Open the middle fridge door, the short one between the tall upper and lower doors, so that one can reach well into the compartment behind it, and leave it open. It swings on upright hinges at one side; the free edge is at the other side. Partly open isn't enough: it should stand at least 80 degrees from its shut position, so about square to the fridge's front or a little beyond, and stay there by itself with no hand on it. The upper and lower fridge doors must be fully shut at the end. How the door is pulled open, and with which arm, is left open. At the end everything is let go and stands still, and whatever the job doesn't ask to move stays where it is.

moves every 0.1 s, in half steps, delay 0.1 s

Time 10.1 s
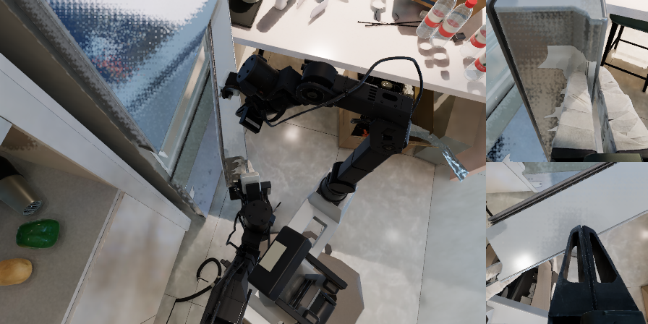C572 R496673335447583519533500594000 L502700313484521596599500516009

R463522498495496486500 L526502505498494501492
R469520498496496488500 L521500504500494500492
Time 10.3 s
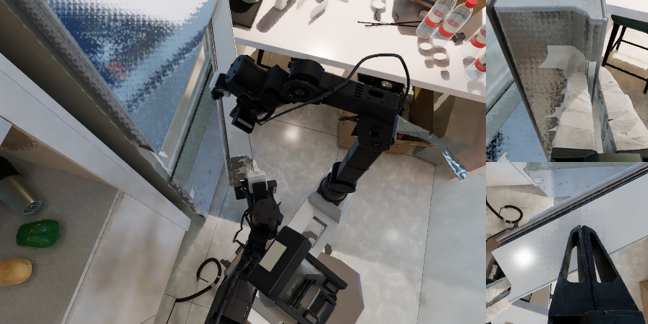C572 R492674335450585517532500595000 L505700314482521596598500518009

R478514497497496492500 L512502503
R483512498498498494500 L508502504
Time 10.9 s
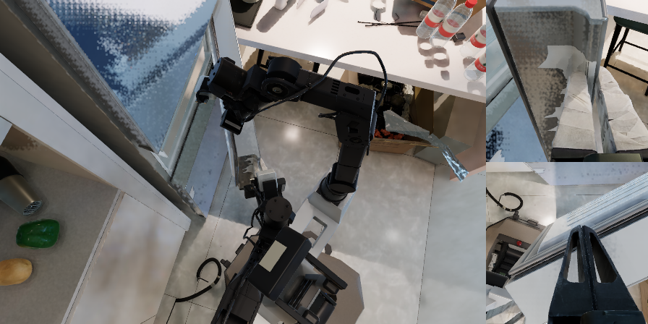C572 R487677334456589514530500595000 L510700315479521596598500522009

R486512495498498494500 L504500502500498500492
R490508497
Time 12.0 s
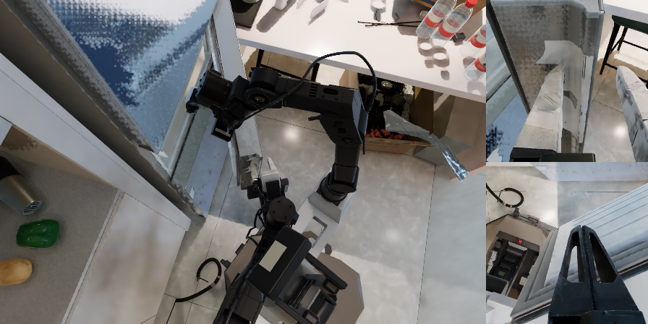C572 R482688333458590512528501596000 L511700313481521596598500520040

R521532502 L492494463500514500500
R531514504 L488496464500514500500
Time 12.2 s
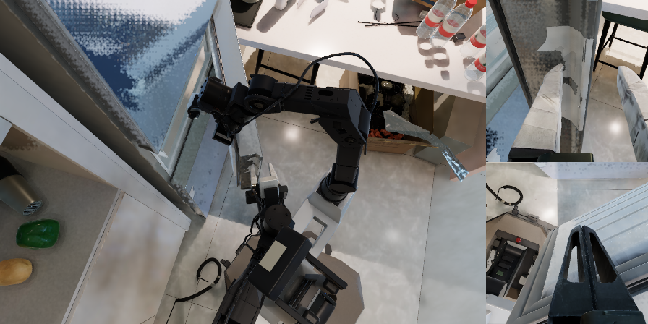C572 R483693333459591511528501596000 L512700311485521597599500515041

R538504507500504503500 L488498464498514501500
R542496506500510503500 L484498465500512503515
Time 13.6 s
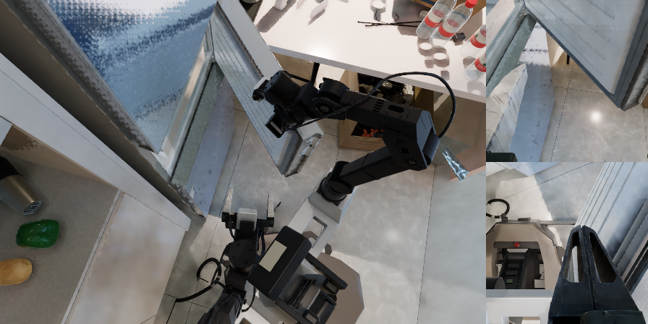C572 R520694342465589528563500578000 L504699292510521597599500489097

R569498526502524503500 L486498485500504500500
R570500530502526503500 L488496484501506502500
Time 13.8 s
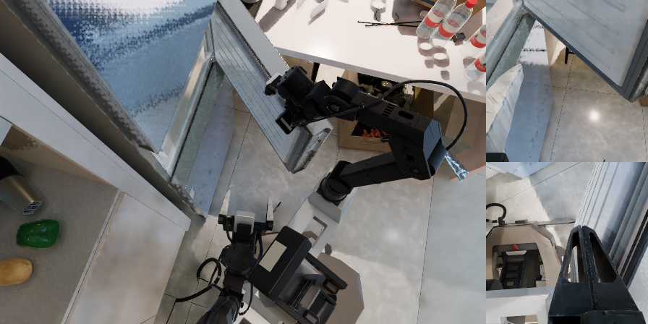C572 R527694345467589531568500573000 L503699290512522597599499488100

R567500530502524503500 L486498485
R565500534502524503500 L489498486501504502500
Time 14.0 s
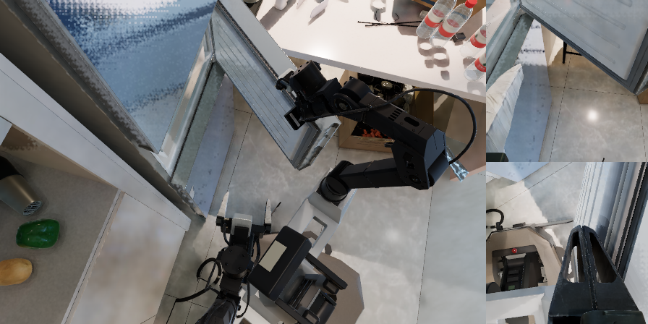C572 R533694348468589534574500568000 L502699289514521597599499486100

R566500538501526502500 L489498486500506500500
R564500535503526500500 L488496487
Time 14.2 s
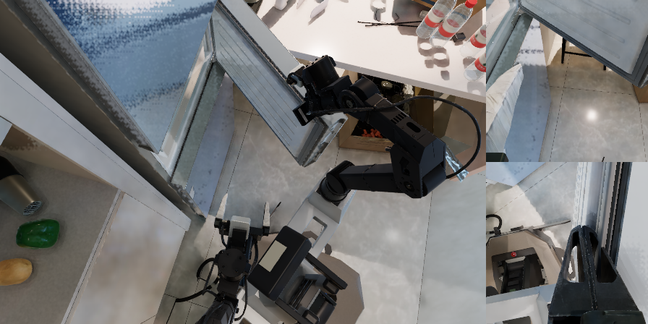C572 R539695351470588536578501562000 L502699287516521596599499484100

R563500538504526502500 L488496487501502502500
R564500542502526503500 L490496487501504502500
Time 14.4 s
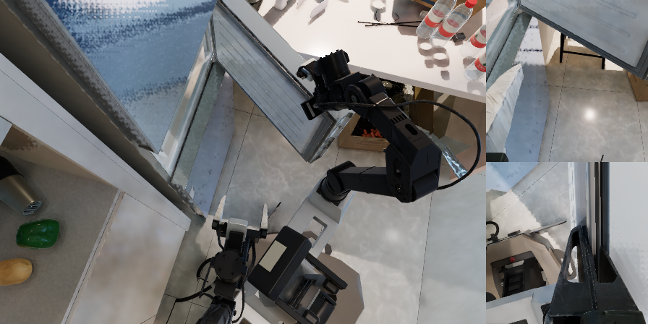C572 R545695355473588539583500556000 L501698286517521596599499483100

R558500541504526502500 L492498489
R556502545503526500500 L490496490500504503500
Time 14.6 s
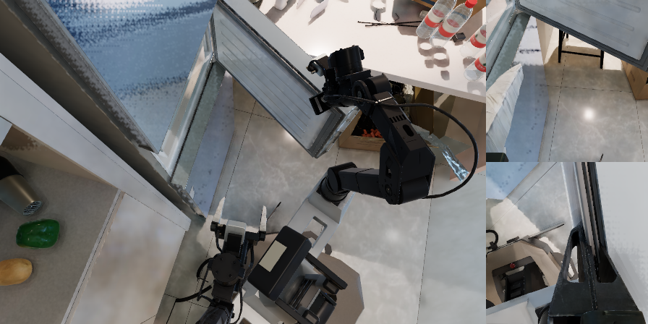C572 R550694357475587542586501551000 L500698285518521596598499482100

R557502550503524500500 L492498489
R551504544501522502500 L490498490
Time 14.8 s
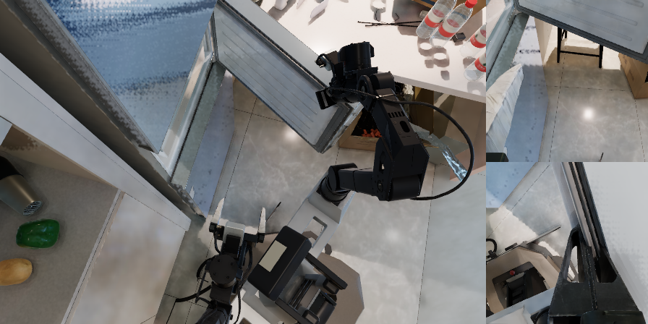C572 R557695362479587545591500542000 L499698284519521596598499481100

R552502549504524502500 L492500489500504500500
R552500553504524502500 L492498489
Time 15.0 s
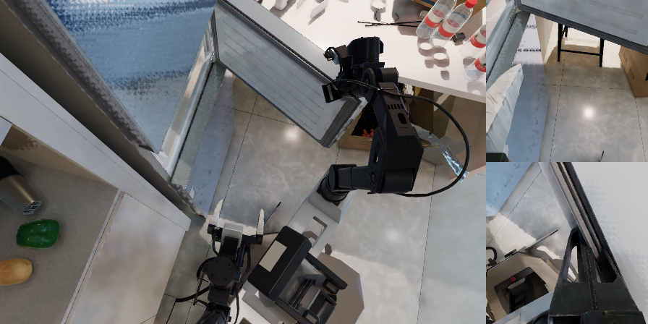C572 R560695366481587547593500537000 L499698283519522596598500481100

R541500544503518500500 L490496493
R540502547503518500500 L492496493501502502500
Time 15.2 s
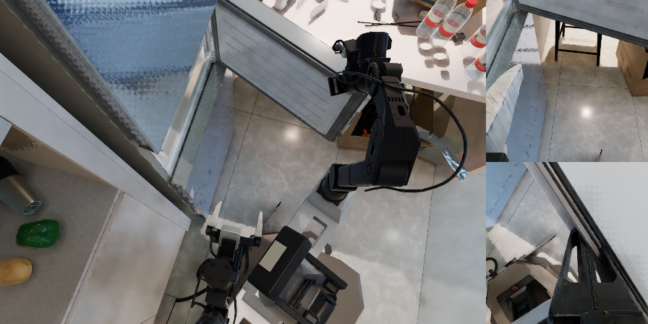C572 R566695372485586550596500528000 L498698282521522595598499479100

R545502554504522502500 L493496490
R537502542504518502500 L492498493
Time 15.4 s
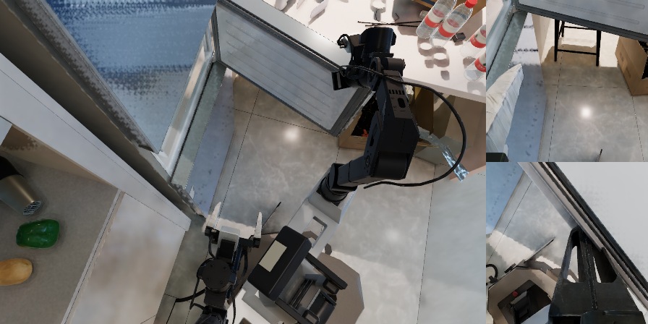C572 R569695376488585552597500522000 L497698281521522595598499478100

R536502541503516500500 L494498495501504502500
R541500552504520499500 L494498495
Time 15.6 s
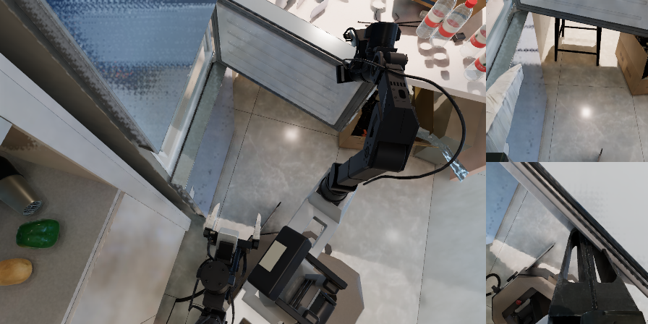C572 R572695379489584553598501518000 L497698281521522595598499478100

R545500561504524499500 L492496493
R541504559503522500500 L494496492
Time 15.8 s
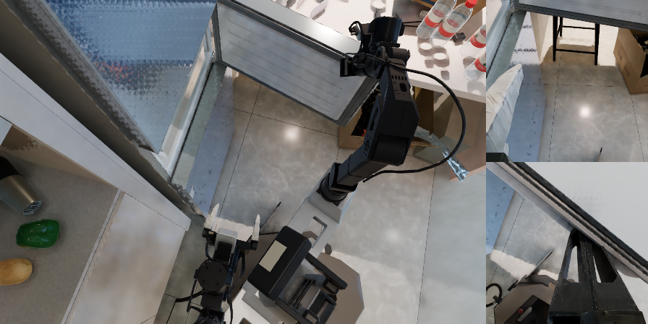C572 R576694385494583555600501510000 L496698280523522595597499477100

R536504555504520499500 L495498494501502502500
R535502554504518499500 L494498495
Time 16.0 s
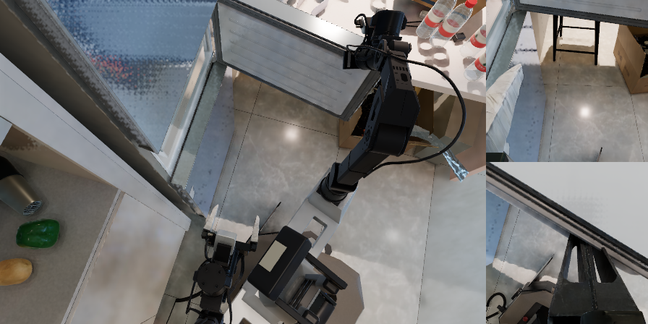C572 R580695390498583556600501502000 L496697279523522595597499476100

R532502549504516499500 L495498496
R529502546504516499500 L498498497501502502500
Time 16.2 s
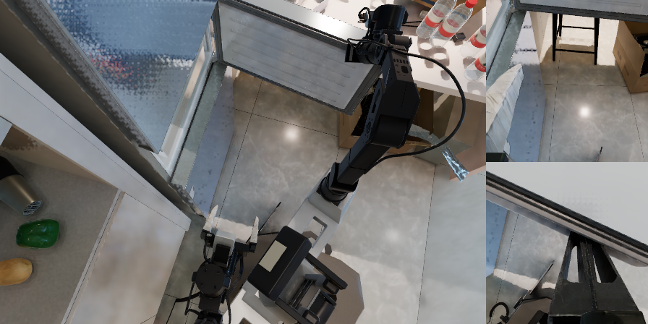C572 R583695395501582558600501497000 L496698279524522595597499476100

R519502528503510500500 L499498498
R515502524503508500500 L496498498
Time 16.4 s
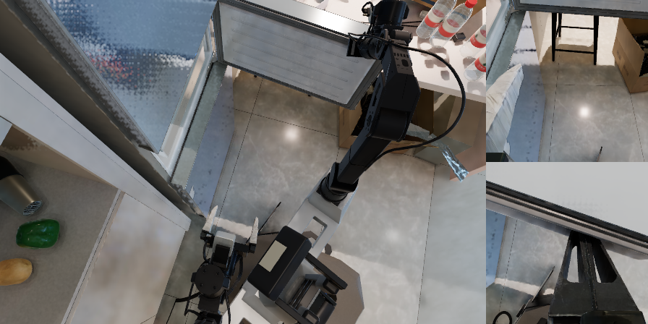C572 R585695399504581558600501492000 L496698279524521595597499475100

R515500524503510500500 L496498498
R514500522502508499500
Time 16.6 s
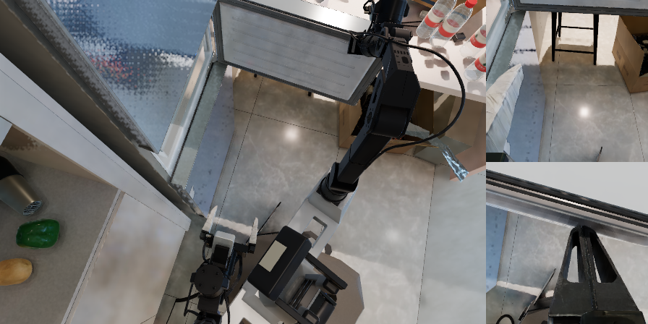C572 R586695401505581559599501489000 L495697279524521595597499475100

R512500519502506499500
R509500518502506499500
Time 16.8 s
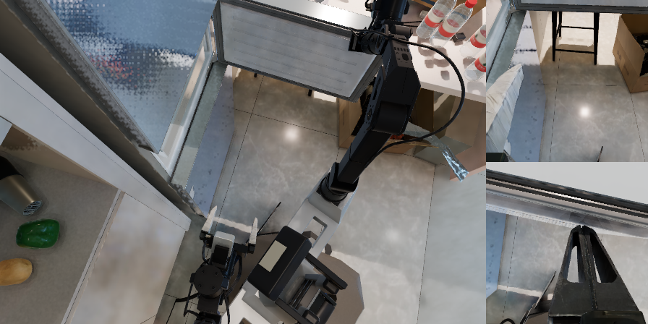C572 R587695403507580559599501487000 L495698279524521595597500475100

R509500518502506499500
R506500515
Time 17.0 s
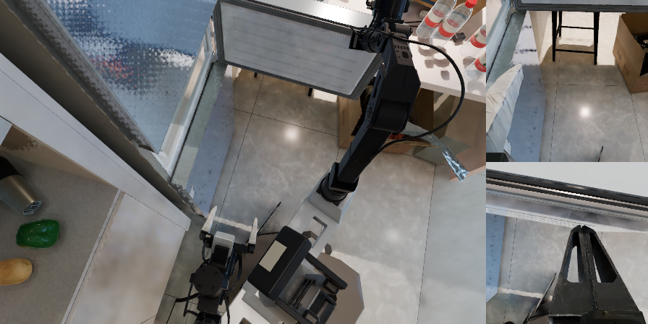C572 R588695404508580559599501485000 L495697278524521595597500475100

R505500514502504499500
R506500515502506499500
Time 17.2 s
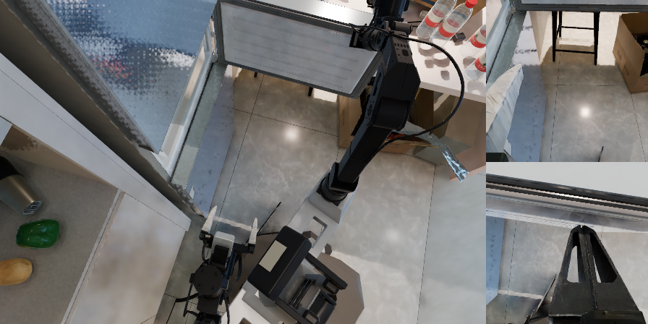C572 R589695405509580559599501484000 L495697278524521595597500475100

R504500512
R503500508
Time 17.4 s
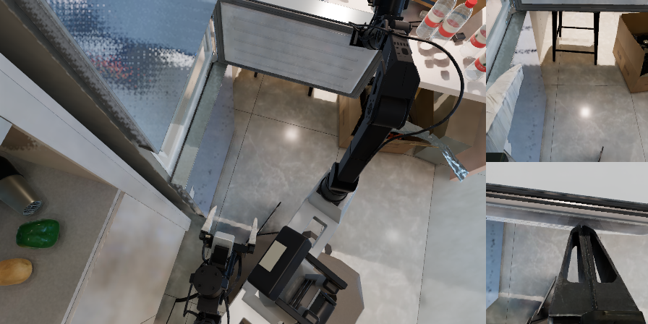C572 R589695406511580559598500482000 L495697278524521595597500475100

R502500503
hold
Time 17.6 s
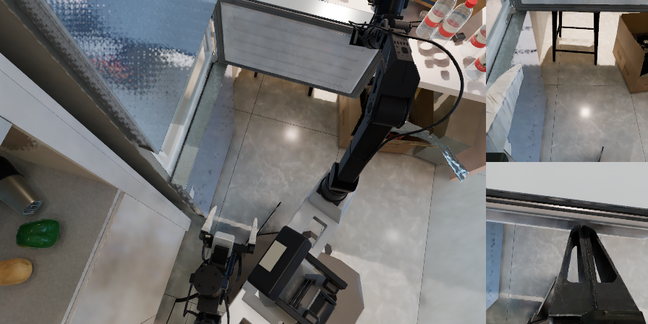C572 R589695407511580559598500482000 L495697278524521595597500475100

hold
R497478482502500499520
R494456462502500499520
R489424438503500500540
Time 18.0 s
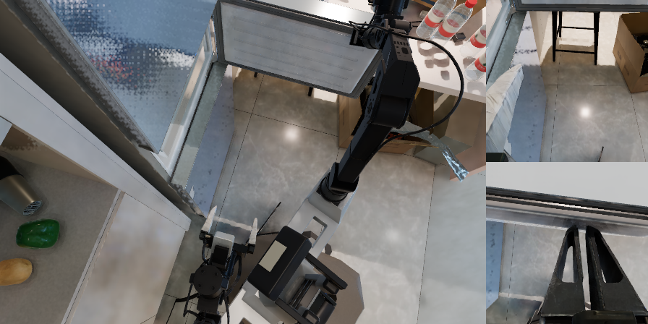C572 R589695406511580559598500482006 L495697278524521595597500475100

R486402428506500501540
R487398422506500498540
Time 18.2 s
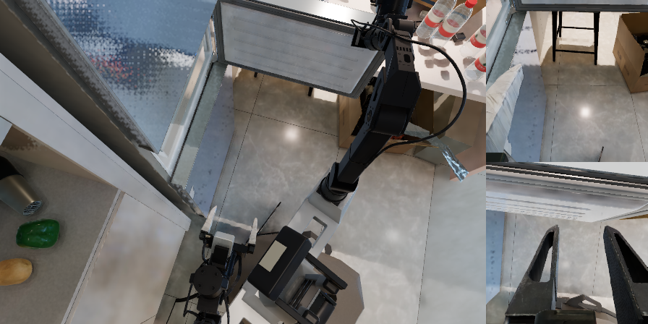C572 R588687399511581558598500482040 L495697278524521595597500475100

R485400424506500498540
R491436452504500499538
